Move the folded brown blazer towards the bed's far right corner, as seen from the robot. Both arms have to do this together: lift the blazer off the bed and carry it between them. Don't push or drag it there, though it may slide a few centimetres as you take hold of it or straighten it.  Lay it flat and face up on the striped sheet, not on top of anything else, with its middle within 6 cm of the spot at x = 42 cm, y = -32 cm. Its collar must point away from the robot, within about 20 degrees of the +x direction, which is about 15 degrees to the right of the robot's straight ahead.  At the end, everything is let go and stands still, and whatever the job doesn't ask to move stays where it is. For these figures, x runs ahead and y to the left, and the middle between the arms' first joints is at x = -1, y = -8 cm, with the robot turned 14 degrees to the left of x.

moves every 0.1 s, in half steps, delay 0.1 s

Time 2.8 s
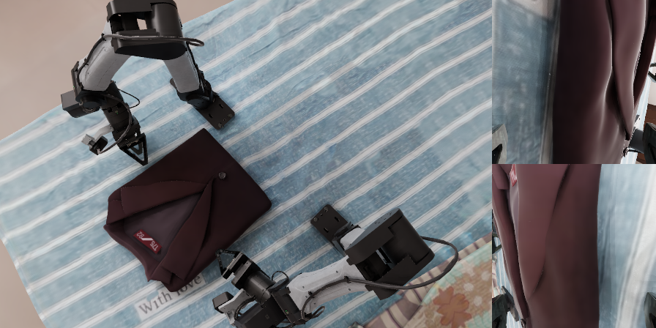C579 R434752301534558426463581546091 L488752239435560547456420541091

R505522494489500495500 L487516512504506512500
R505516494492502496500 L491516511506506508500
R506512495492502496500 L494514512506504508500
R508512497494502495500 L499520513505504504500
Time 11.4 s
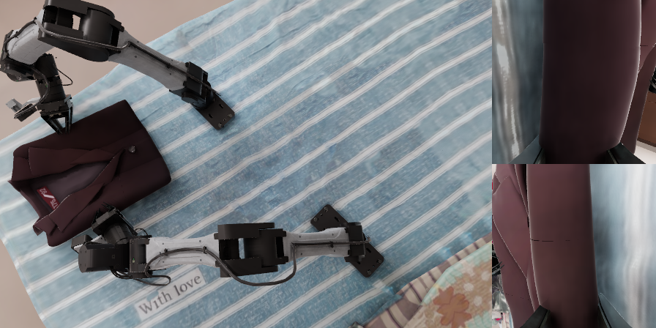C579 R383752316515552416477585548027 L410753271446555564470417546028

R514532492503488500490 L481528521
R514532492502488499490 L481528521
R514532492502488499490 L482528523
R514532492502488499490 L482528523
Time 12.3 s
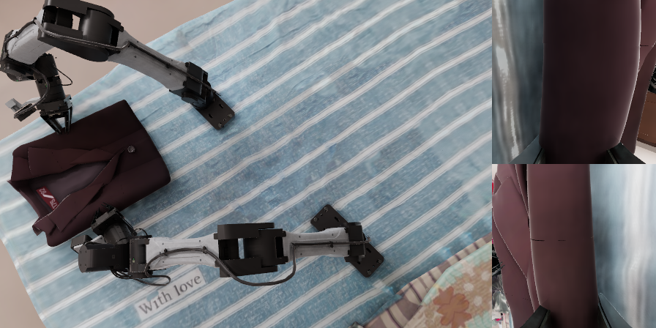C579 R383753316514552416476585548029 L410753271445555563470416546030

R511532505503490498540 L493526510498500504540
R509512509498494494522 L498506504502504506521
R498498524497496492518 L507488483501504509518
R485492541495496494508 L519486464501504509508
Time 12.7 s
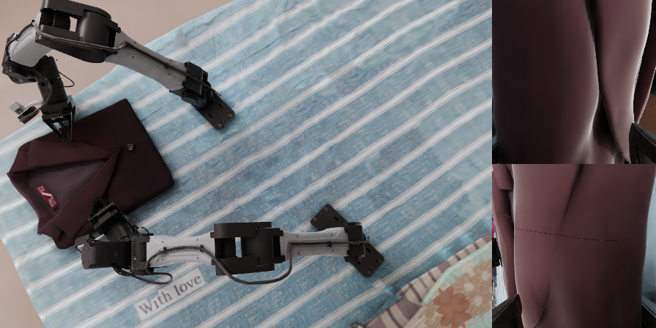C579 R382757317516555418471582549077 L410758271445556561468418547077

R479490560502502496500 L535482445492500503500
R483484572507506500500 L543476422483494497500
R491454566515510507500 L540446422470488497500
R490424554519512513500 L535414433463486497500
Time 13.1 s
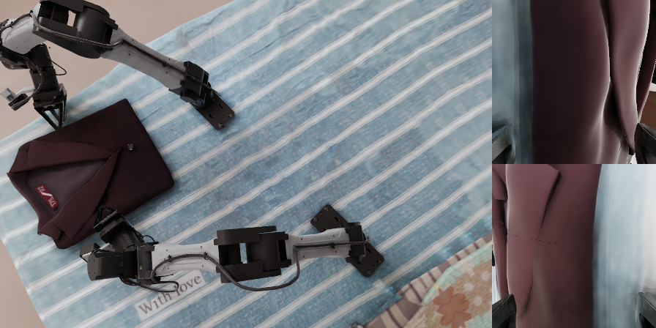C579 R376757326511558419469579552080 L414758264444559559467419549080

R496386535522514521500 L524376455456486500500
R494358522525516528500 L517356468453486499500
R501392512517512520500 L510392483466492500500
R508444504508508504500 L509436496477496499500
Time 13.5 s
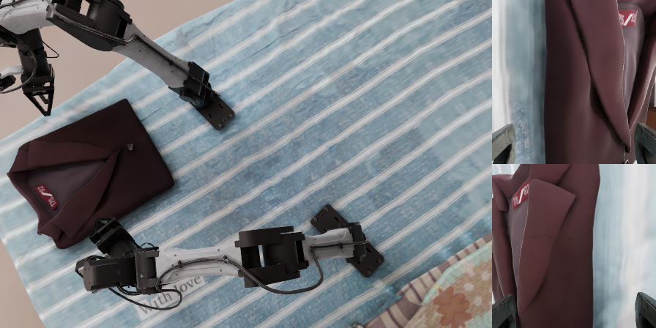C579 R373738333494569427459565565080 L416739256439569540462431562080

R513492501500504490500 L516482498488500494500
R514510499498504487500 L513498498493500493500
R513508498496502488500 L507492500
R513508498497502490500 L501486502
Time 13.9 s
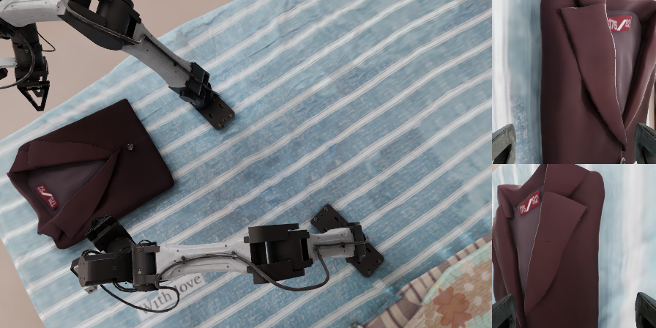C579 R373736333492570429460563566080 L418739255442572537459435564080

R512506496497502490500 L497484502
R510504497499500491500 L495482504
R509504499498500494500 L496484505
R506502498 L498490504
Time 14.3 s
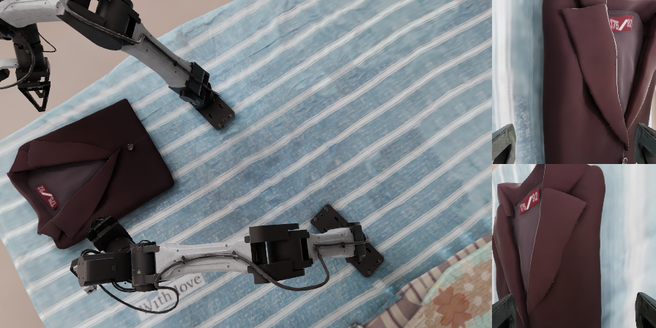C579 R374737333494569428463565566080 L418738255442573536460436565080

L501494502
L500494500
L500494500
L500494500
L500494500
L500494500
L500494500
L500496500
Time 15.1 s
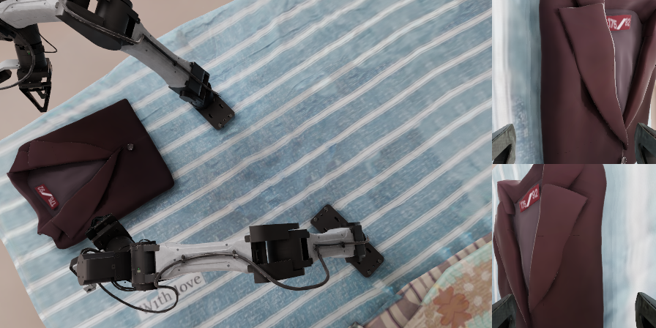C579 R374738333495569428464566566080 L418738256442573536460436565080

hold
hold
hold
hold
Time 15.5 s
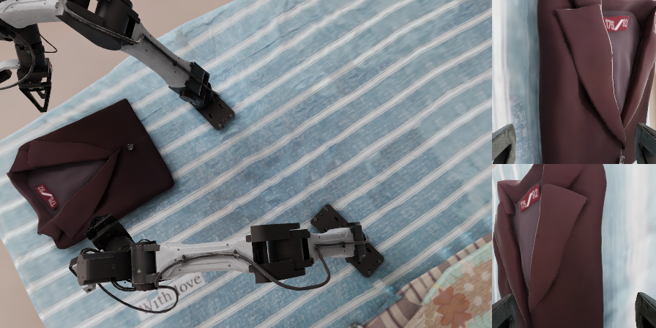C579 R374738333496569428464566566080 L418737256441572536461435565080

hold
hold
hold
hold
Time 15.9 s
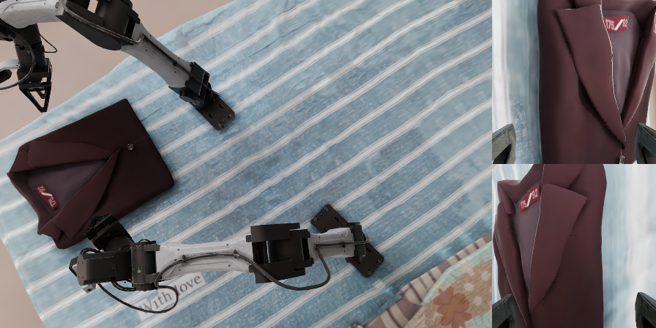C579 R374738333496569428464566566080 L418737256441572536461435565080

hold
hold
hold
hold
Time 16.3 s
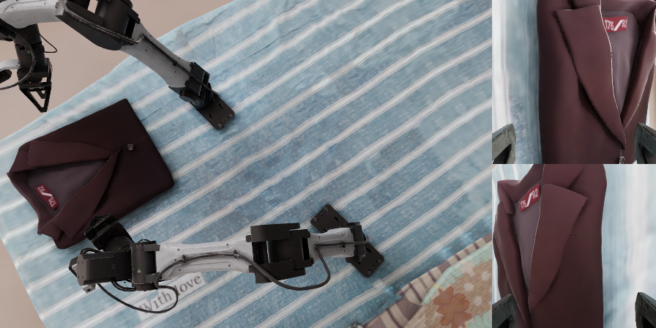C579 R374738333496569428464566566080 L418737256441572536461435565080

hold
hold
hold
hold
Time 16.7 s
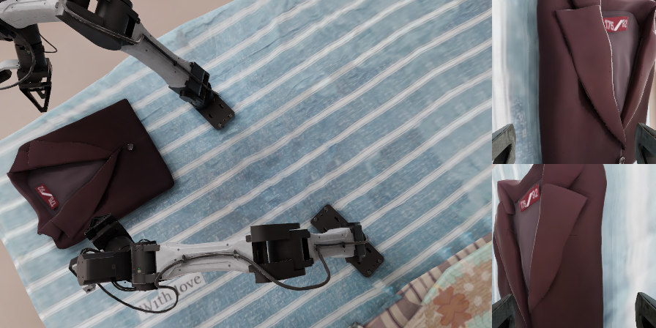C579 R374738333496569428464566566080 L418737256441572536461435565080

done
